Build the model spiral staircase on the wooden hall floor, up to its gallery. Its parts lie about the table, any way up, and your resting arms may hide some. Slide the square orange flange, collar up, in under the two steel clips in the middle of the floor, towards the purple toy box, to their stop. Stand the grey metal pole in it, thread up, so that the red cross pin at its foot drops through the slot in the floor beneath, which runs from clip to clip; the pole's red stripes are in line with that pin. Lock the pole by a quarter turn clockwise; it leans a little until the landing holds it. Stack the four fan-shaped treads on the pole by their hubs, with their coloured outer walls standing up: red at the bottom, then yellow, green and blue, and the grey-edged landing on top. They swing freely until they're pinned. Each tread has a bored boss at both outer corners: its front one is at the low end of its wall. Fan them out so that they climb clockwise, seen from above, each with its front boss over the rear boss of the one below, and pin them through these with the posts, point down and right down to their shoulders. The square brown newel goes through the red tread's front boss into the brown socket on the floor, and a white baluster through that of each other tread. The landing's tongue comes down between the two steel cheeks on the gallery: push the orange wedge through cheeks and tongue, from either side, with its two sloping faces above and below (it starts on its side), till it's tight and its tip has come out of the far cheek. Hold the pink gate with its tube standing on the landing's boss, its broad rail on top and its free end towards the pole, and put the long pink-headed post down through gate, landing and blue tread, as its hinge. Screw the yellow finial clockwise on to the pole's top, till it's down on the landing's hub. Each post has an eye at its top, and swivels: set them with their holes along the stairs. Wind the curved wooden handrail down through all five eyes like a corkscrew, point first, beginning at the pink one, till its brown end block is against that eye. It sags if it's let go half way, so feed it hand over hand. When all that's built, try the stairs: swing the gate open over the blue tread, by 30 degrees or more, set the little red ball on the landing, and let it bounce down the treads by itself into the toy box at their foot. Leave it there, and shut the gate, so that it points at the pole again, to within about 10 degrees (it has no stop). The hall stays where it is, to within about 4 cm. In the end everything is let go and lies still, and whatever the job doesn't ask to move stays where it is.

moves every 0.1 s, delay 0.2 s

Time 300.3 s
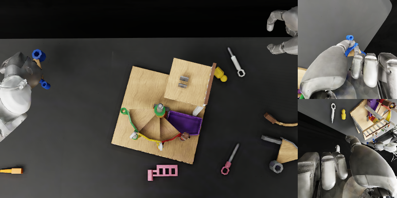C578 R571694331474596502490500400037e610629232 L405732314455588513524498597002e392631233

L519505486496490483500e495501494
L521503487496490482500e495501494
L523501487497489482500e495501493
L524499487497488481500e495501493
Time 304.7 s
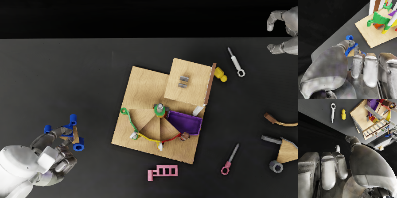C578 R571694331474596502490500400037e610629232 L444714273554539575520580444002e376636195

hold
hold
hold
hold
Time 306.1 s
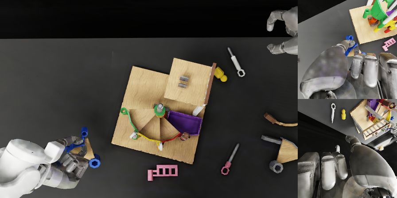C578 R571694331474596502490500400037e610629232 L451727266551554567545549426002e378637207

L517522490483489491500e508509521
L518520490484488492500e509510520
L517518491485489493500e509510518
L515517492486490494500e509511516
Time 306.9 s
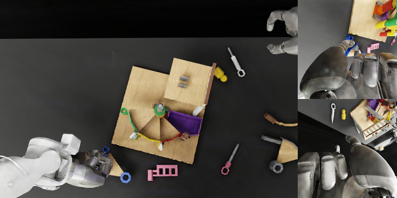C578 R571694331474596502490500400037e610629232 L464743258544572553576502435002e385645222

L502502499e501501501
hold
hold
hold
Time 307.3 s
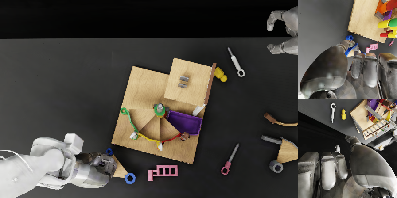C578 R571694331474596502490500400037e610629232 L465744258544573552577499436002e386646223

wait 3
L500501500
L500502500
L500503500
L500504500
L500504499
L500503499
L500503500
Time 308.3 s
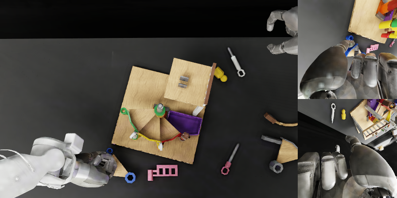C578 R571694331474596502490500400037e610629232 L465745258544573552577499436002e387647224

L500503500
L500504499
L500503500
L500503500
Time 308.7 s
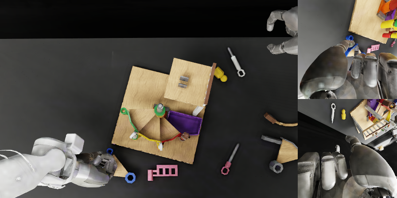C578 R571694331474596502490500400037e610629232 L465746258544573552577499436002e387647224

L500500500
L500500500
hold
hold
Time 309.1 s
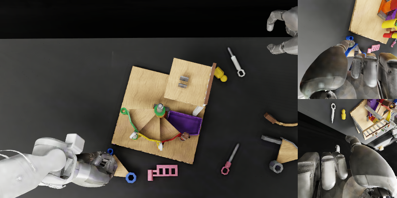C578 R571694331474596502490500400037e610629232 L465747258544573552577499436002e388647224

hold
L500500499500500500514
L500500499500500500509
L499499499500500500518
L499499499500500500516
L499499499500500500514
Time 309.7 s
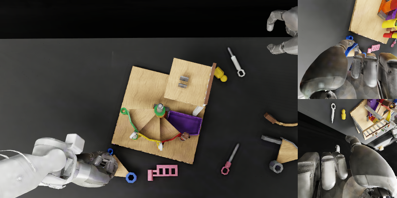C578 R571694331474596502490500400037e610629232 L465747258544573552577499436018e387647224

L499499499500500500508
L496493495
L493488491
L488478487
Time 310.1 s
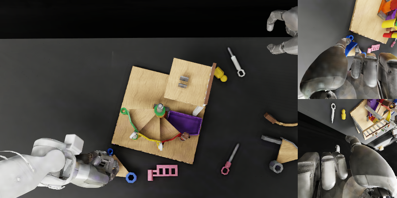C578 R571694331474596502490500400037e610629232 L465745257544573552577499436028e386646221

L486469484
L488470489
L492474493
L496486497
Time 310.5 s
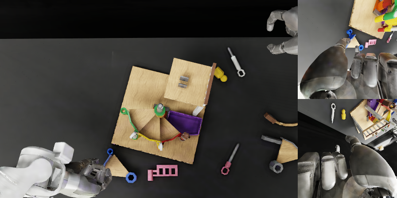C578 R571694331474596502490500400037e610629232 L460734251544573552577499436028e380641212

L498496500
hold
hold
hold
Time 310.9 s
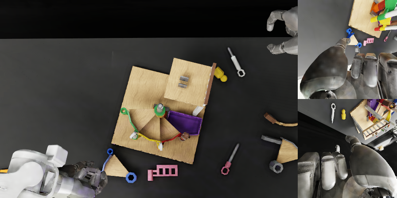C578 R571694331474596502490500400037e610629232 L459731250544573552577499436028e378639207

L500500500e500500501
L499501502501501501500e500500501
L496503505503502502500e500500501
L494504507505502504500e500500501
L493504510506502505500e500500502
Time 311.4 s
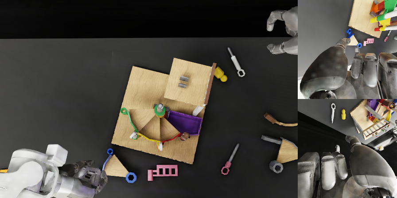C578 R571694331474596502490500400037e610629232 L458731251544572553576502435028e378639207

L490504513508503505500e501499503
L488505516509504506500e501499503
L487504518510505508500e501500503
L486504520512505509500e501500503
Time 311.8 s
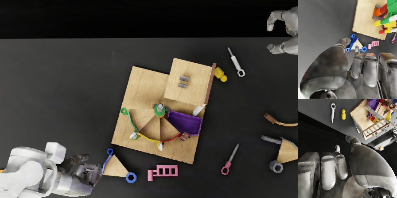C578 R571694331474596502490500400037e610629232 L454733257541569559572515433028e379639208

L485503524513505509500e501499504
L484502525514506510500e501499505
L483500527515507510500e501499505
L482498530516507511500e501499505
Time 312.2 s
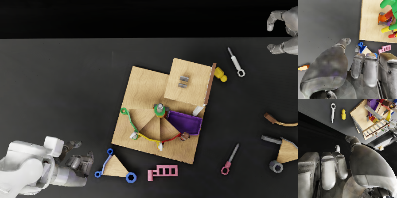C578 R571694331474596502490500400037e610629232 L447735266537562569563539432028e379638210

L483496532517508511500e502499505
L483494533517509512500e502499506
L484491534518509512500e502498506
L485487535519510513500e502498506
